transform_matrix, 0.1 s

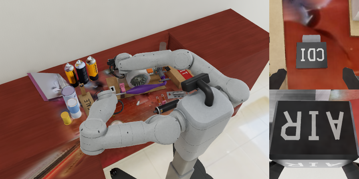R 652 112 196, 79 -16 -59, 19 98 0, 66. L 445 304 53, 50 -7 -87, -14 -99 0, 70. Camera -363 525 1178, 57 -31 -76, -48 -88 0
right matrix: -0.577 0.193 0.793 0.652 0.114 0.981 -0.155 0.112 -0.808 0.001 -0.589 0.196; gripper: 0.066
left matrix: 0.857 -0.140 0.496 0.445 -0.121 -0.990 -0.070 0.304 0.501 0.000 -0.865 0.053; gripper: 0.070

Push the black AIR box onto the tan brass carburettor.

right matrix: -0.578 0.198 0.791 0.652 0.117 0.980 -0.160 0.109 -0.808 0.000 -0.590 0.195; gripper: 0.026
left matrix: 0.857 -0.140 0.496 0.445 -0.122 -0.990 -0.070 0.304 0.501 -0.001 -0.866 0.053; gripper: 0.071
